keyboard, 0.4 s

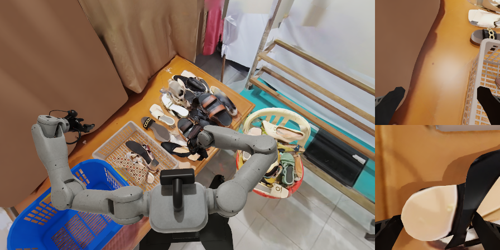R 16 1302 455, -30 95 -12, -66 -12 74, 71. L -579 1049 563, 25 81 53, 89 1 -45, 82. Camera 1349, -2 89 46, 100 2 0

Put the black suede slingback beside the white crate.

R> w1 z11
